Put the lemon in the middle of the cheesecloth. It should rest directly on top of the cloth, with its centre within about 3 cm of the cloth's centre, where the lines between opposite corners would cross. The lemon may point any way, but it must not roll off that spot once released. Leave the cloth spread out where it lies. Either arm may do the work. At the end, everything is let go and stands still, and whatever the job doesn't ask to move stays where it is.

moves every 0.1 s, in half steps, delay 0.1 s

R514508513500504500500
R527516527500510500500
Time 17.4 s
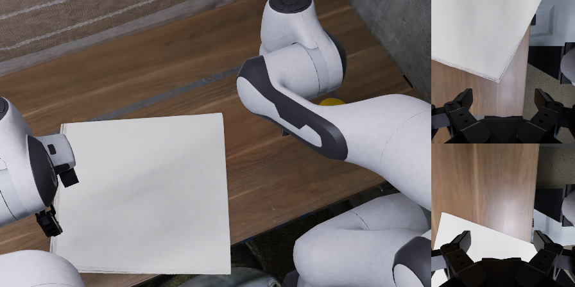C560 R534745404503600496542496410085e582656301 L422745348503600495543494410085e471656246

R546528547502516501500
R561540561500520500500
R561546561499518497500
R563554562497518496500
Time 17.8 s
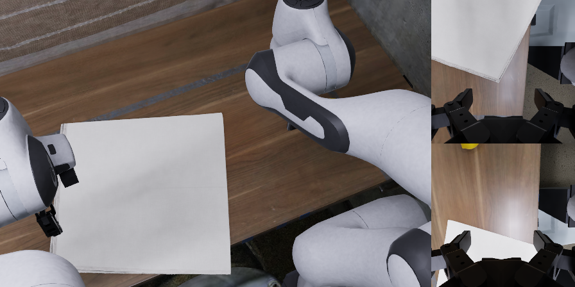C560 R539746410500600498535498407085e580655302 L422745348503600495543494410085e471656246

R562554564497518496500
R567554568499520497500
R553542555500516496500
R554540558500516496500
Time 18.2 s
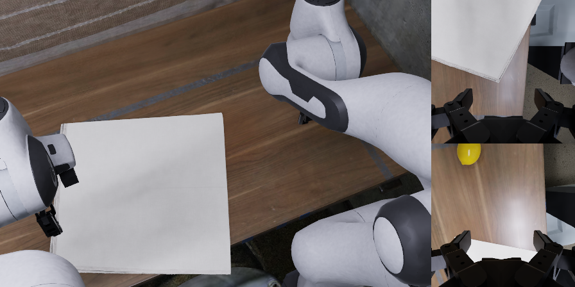C560 R547753418500600498526498403085e577652309 L422745348503600495543494410085e471656246

R555542560500516496500
R562546568500520496500
R555540556497516496500
R556544559497518496500
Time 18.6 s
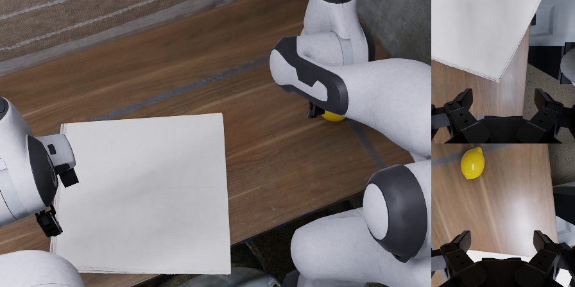C560 R556758426499600499516499401085e574650318 L422745348503600495543494410085e471656246

R559548562498518495500
R562552568498520495500
R553544555498518495500
R555548556498518495500
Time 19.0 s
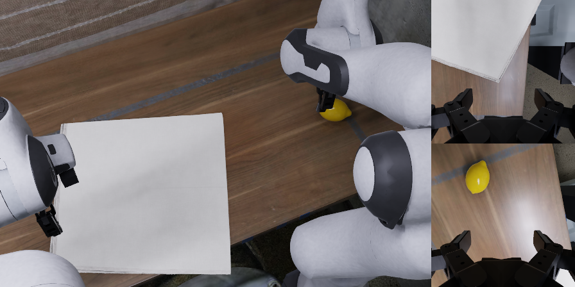C560 R562763433499600499509499400085e573648326 L422745348503600495543494410085e471656246

R556552559498520495500
R559558565499522497500
R548548552499518497500
R547556554498520499500
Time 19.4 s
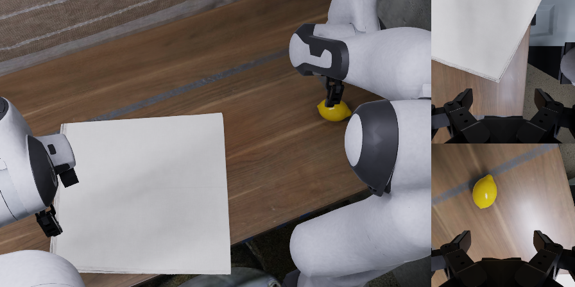C560 R570769440500600500501500400085e571648336 L422745348503600495543494410085e471656246

R546560556498522499500
R549564560498524499500
R542556550498520499500
R536558544498518499500
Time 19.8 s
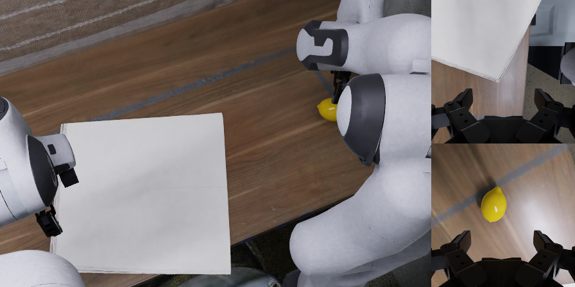C560 R576776447500600500492500400085e570649346 L422745348503600495543494410085e471656246

R528556538500516500500
R522552533499516502500
R520546528499514502500
R520540523500512500500
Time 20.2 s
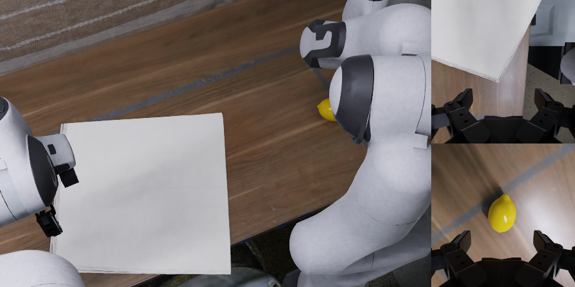C560 R580782451500600500485500401085e569652355 L422745348503600495543494410085e471656246

R515534519500510500500
R513532515500508500500
R509530513500508500500
R508530511500508500500
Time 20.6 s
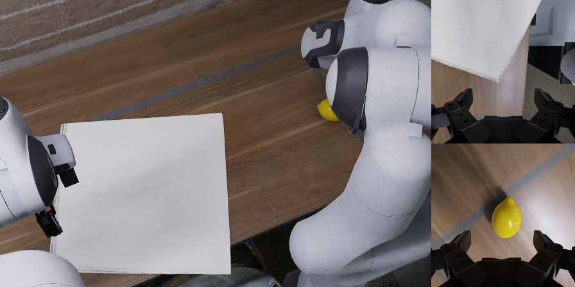C560 R582786453500600500481500402085e568653360 L422745348503600495543494410085e471656246

R508530511500508500500
R506528510500508500500
R506522510498508499500
R505516509498506499500
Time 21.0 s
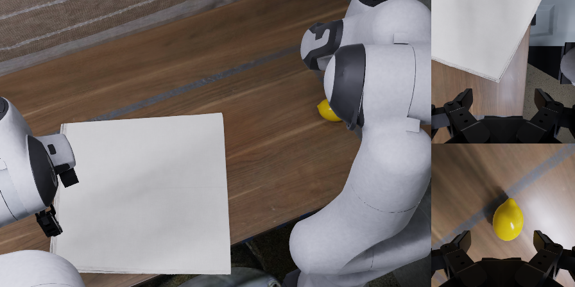C560 R582789453500600500480500402085e568654362 L422745348503600495543494410085e471656246

R505512509
R504512506
R505512504
R503512504
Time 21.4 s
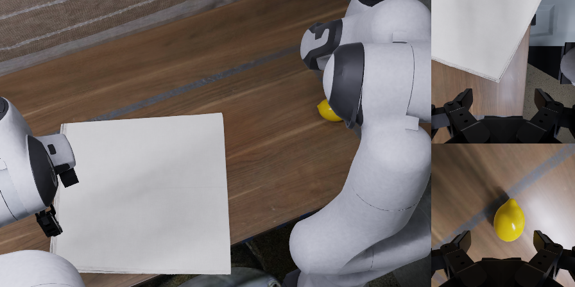C560 R583789454500600500479500402085e568654363 L422745348503600495543494410085e471656246

R503512504
R503512504
R503512504
R503512504
R503510504
R502508505
R503504504
R503502504
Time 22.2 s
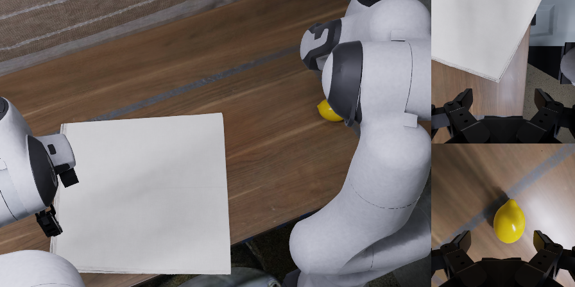C560 R583790454500600499478499402085e568655364 L422745348503600495543494410085e471656246

hold
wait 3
R496514494502504501500
R494530486502506501500
R493552479500510500500
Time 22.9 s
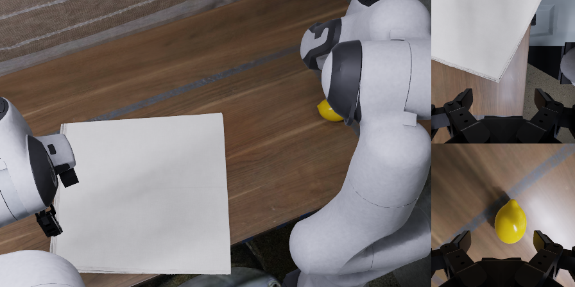C560 R583791455500600500477500403085e568655365 L422745348503600495543494410085e471656246

R491566473500512500500
R488568474500512500500
R487560480500508500500
R485548486
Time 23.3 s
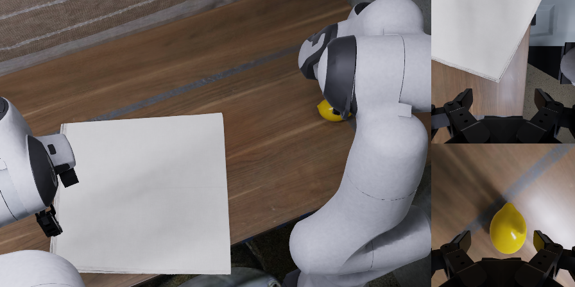C560 R583800452500600500470500405085e567657370 L422745348503600495543494410085e471656246

R487536491500504500500
R488528492
R487520494
R489518495
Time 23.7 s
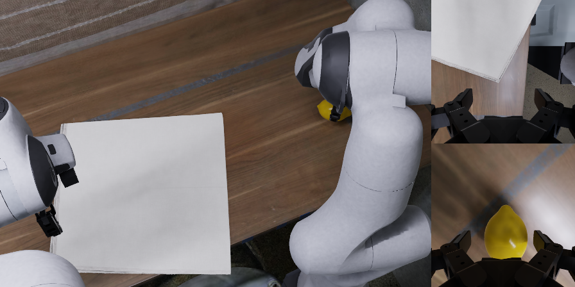C560 R583805451500600499469500405085e566660373 L422745348503600495543494410085e471656246

R489518495
R489520495
R491518496
R491512496
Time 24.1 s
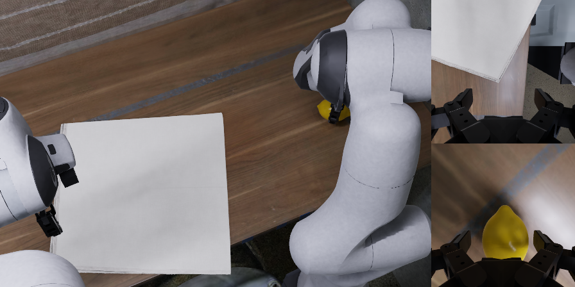C560 R583808451501600500468500405085e566661375 L422745348503600495543494410085e471656246

R493506496
R492502498
R492500498
R492500498
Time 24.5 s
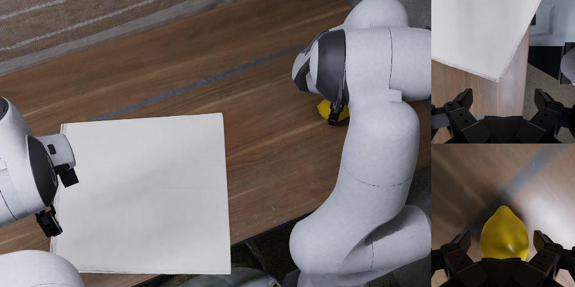C560 R582809451501600499468500405085e565661376 L422745348503600495543494410085e471656246

R492500498
R492500498
R495500497
R497500496
hold
R502498496
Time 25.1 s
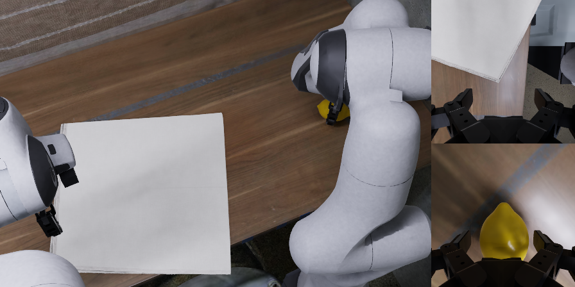C560 R582809451500600500468500405085e566661376 L422745348503600495543494410085e471656246

hold
hold
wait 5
R499498497500500500460
R499498497500500500460
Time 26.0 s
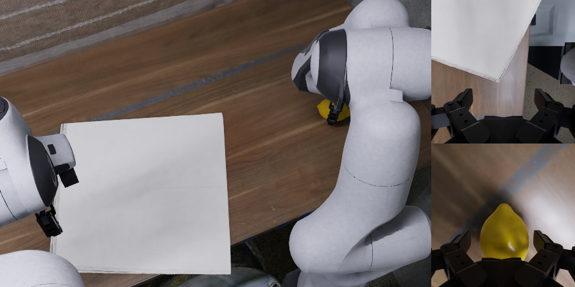C560 R582809451500600500469500405082e566661376 L422745348503600495543494410085e471656246

R499498497500500500460
R499498497500500500460
R499498497500500500460
R499498497500500500460
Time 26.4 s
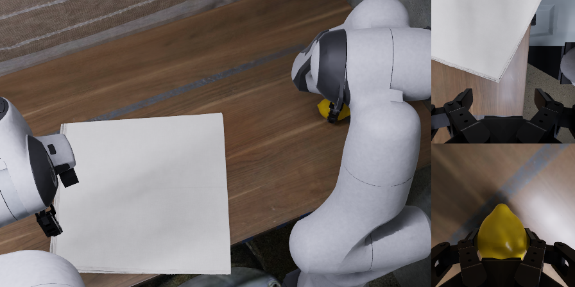C560 R582809451500600500468500405057e566661376 L422745348503600495543494410085e471656246

R499500497500500500460
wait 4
R497478496
R497458496
R487426491
R474396485
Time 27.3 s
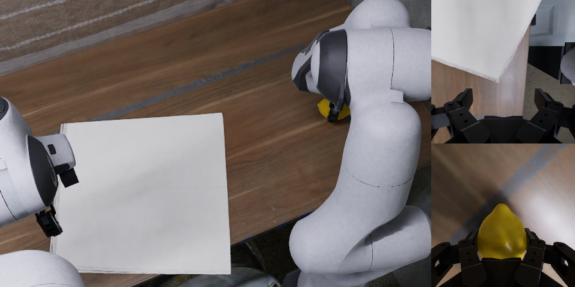C560 R582808451500600500469500405056e566660374 L422745348503600495543494410085e471656246

R453392473
R434400461
R425416452
R447446458
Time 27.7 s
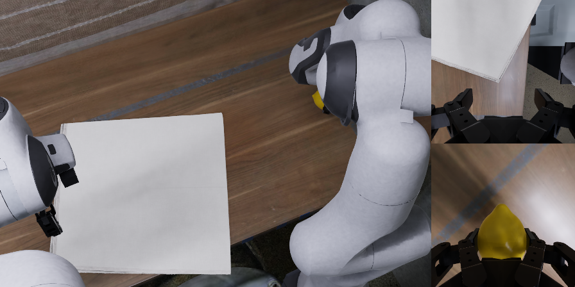C560 R575795450499600501470500405056e566655364 L422745348503600495543494410085e471656246

R445462457
R442470458497504496490
R428472456497504496490
R443476466
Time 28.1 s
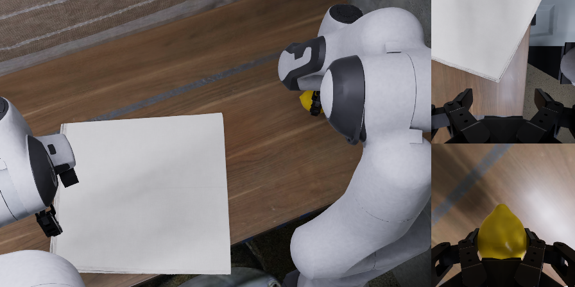C560 R564791444498600501470500405056e566652356 L422745348503600495543494410085e471656246

R438476463
R437476460497504496490
R426476455497504496490
R443478466498504495490
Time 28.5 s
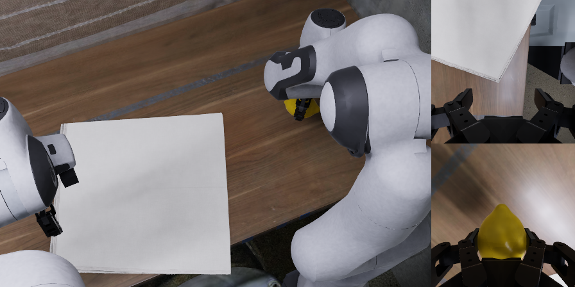C560 R553789439498600500470500405056e565651352 L422745348503600495543494410085e471656246

R440480464498504495490
R438482463498504495490
R427484458
R445484466
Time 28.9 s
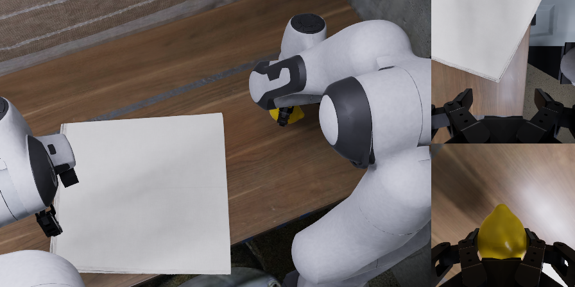C560 R543789434498600500470499405056e564650349 L422745348503600495543494410085e471656246

R442484465
R440484464
R428484460
R444484468
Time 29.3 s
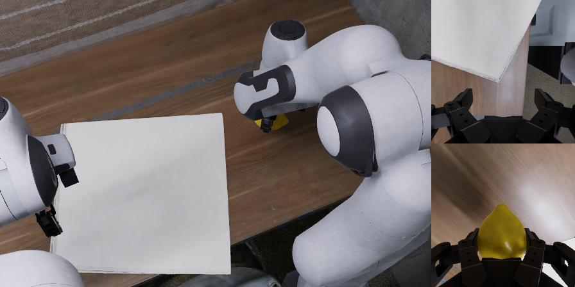C560 R534789430498600499470499405056e563650347 L422745348503600495543494410085e471656246

R441484466
R437484465
R425486461
R442486469
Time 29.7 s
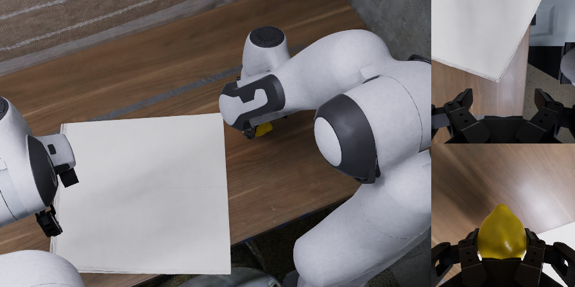C560 R524789425499600499470499405056e561649346 L422745348503600495543494410085e471656246

R438486467
R436486466
R425486463501506498490
R440486473
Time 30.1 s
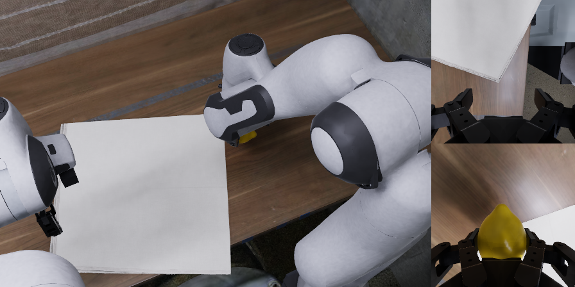C560 R514789420499600499471499404056e559649345 L422745348503600495543494410085e471656246

R434486472
R428486474
R416486472501506498490
R429486481
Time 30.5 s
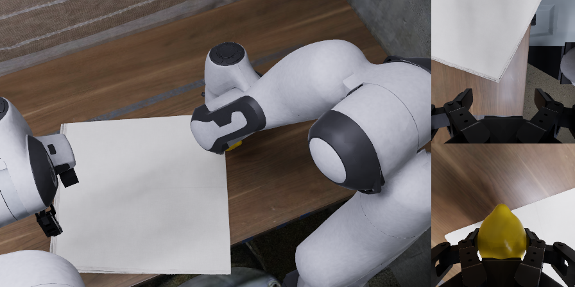C560 R505788415499600500471500404056e558649344 L422745348503600495543494410085e471656246

R426490479
R421494479499506497490
R412496475497506496490
R427500482497506496490
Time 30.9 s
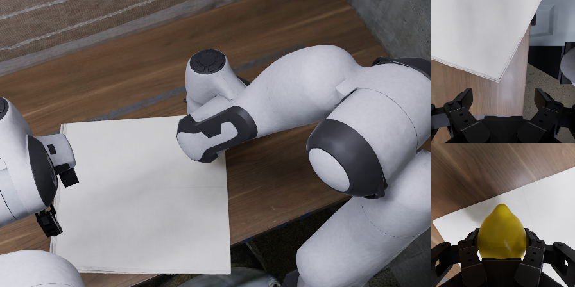C560 R495787410498600501471501404056e556650343 L422745348503600495543494410085e471656246

R423504480495506496490
R418506480495506496490
R409508476496506494490
R426506484498504495490
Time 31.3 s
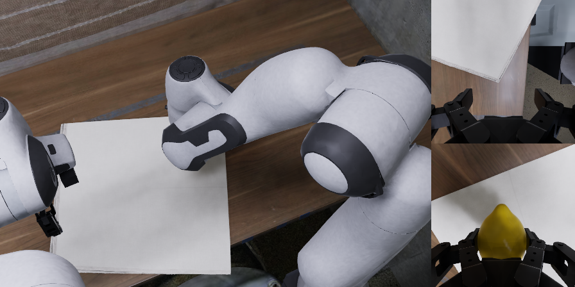C560 R483787404498600501470500405056e553650344 L422745348503600495543494410085e471656246

R422510482498504495490
R419514483498504495490
R410518478499504493490
R427516486499504493490
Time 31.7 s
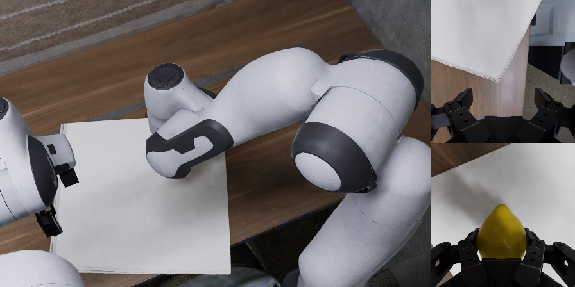C560 R474787400497600500470499405056e549651346 L422745348503600495543494410085e471656246

R425524485499504493490
R423532484499504493490
R415538483501504494490
R430532488501504494490
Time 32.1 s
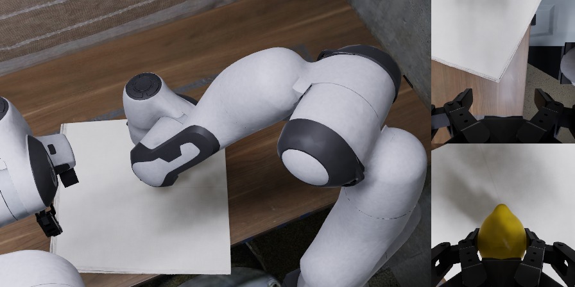C560 R463790395498600499470499405056e543654350 L422745348503600495543494410085e471656246

R436546491500504496490
R444552497502504496490
R448556501502506496490
R457546506504506497490
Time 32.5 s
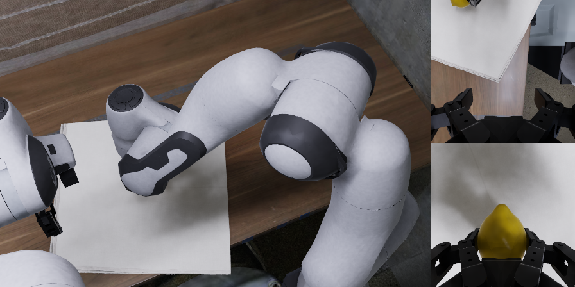C560 R457795392498600498470498405056e538657353 L422745348503600495543494410085e471656246

R464544509504504497490
R473540514504504497490
R479538516504504495490
R482534518504504495490
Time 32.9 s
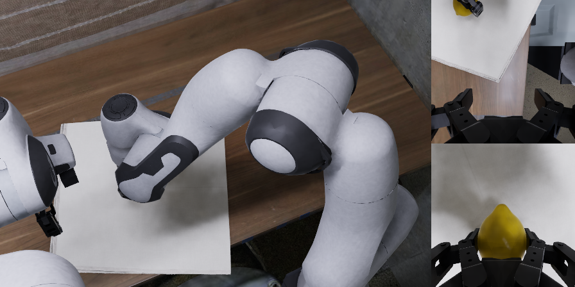C560 R454802390499600498470497405056e533660357 L422745348503600495543494410085e471656246

R482532518506504496490
R482524518505504498490
R482524518505504498490
R484524519504504497490
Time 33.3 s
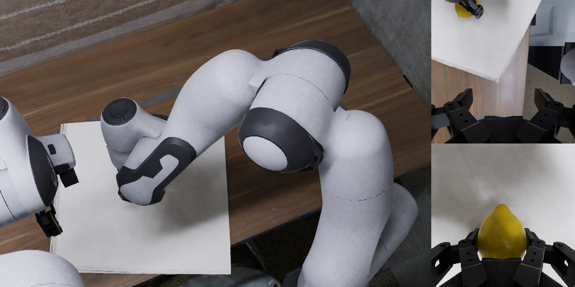C560 R454805390499600498470497405056e531662358 L422745348503600495543494410085e471656246

R484526519504504495490
R484522519506504496490
R485518517506504496490
R485514517505504498490
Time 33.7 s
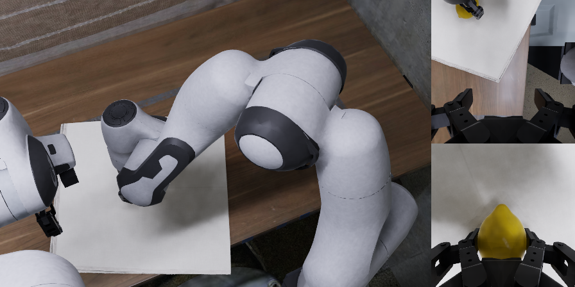C560 R454807390499600498470497405056e530663359 L422745348503600495543494410085e471656246

R485510517505504498490
R487508518505504498490
R487508518504504497490
R487508518504504495490
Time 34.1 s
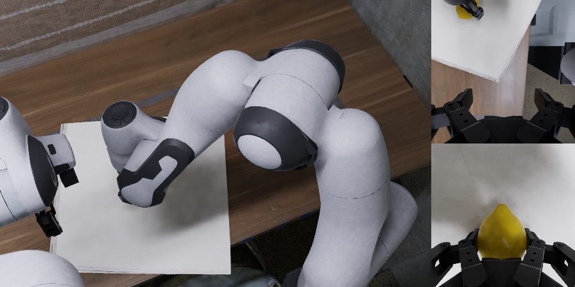C560 R453807390499600498470497405056e529663360 L422745348503600495543494410085e471656246

R487508518504504495490
R489508517504504495490
R489508517504504495490
R489508517504504495490
R489508517504504495490
R489508517504504495490
R491508513504504497490
R494508508
R496506503
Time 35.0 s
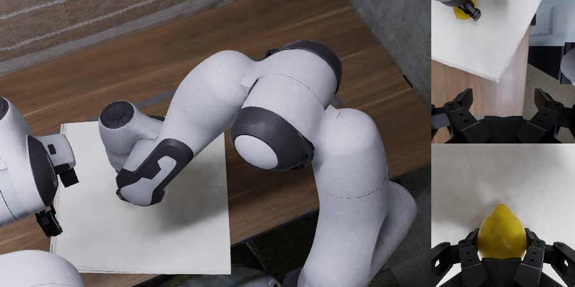C560 R452808392499600500469499405056e528664360 L422745348503600495543494410085e471656246

hold
hold
hold
hold
R502498501501500498529
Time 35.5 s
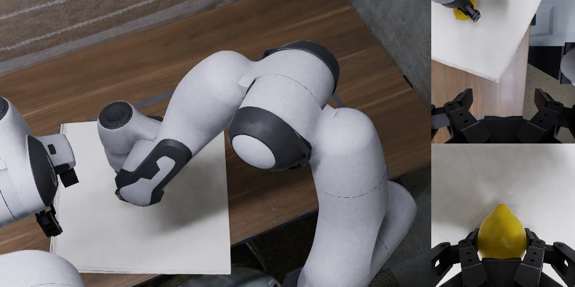C560 R452808392499600500469499405056e528664360 L422745348503600495543494410085e471656246

R502498501501500498529
R502498501501500498529
R502498501500500500521
R502500501500500500509
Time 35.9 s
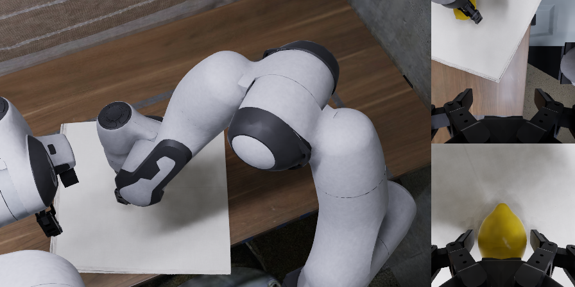C560 R452808392500600500468500405081e528664360 L422745348503600495543494410085e471656246

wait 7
R501482498
R501464498
R501428498
R501394498
